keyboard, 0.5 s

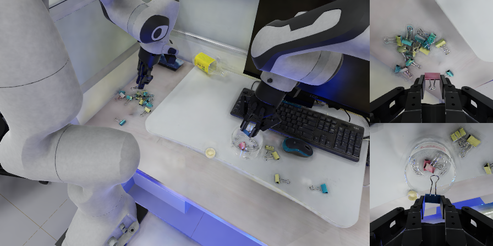R 192 555 445, -30 92 -25, 65 0 -76, 25. L -169 587 699, -38 92 -8, 30 4 -95, 24. Camera 735, 0 76 64, 100 0 0

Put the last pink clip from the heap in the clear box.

R> d2 f42 s1 x24 L> d34 r7 s20 e1 l2 x23
